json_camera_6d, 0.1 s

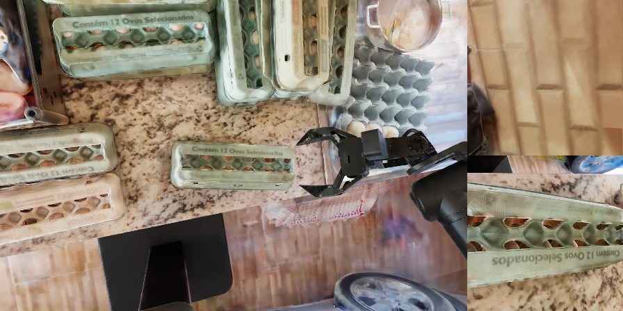R 138 25 672, -85 14 51, -2 -97 23, 95. L -513 -131 294, 10 -96 24, 96 16 24, 95. Camera 694, 23 4 -97
{"right": {"position": [0.138, 0.025, 0.672], "rotation": [-0.526, -0.185, -0.830, -0.019, -0.973, 0.229], "gripper": 0.095}, "left": {"position": [-0.513, -0.131, 0.294], "rotation": [0.271, -0.211, -0.939, 0.958, 0.157, 0.241], "gripper": 0.095}}

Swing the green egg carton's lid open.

{"right": {"position": [0.146, 0.033, 0.674], "rotation": [-0.525, -0.184, -0.831, -0.017, -0.974, 0.227], "gripper": 0.095}, "left": {"position": [-0.513, -0.131, 0.294], "rotation": [0.271, -0.211, -0.939, 0.958, 0.157, 0.241], "gripper": 0.095}}
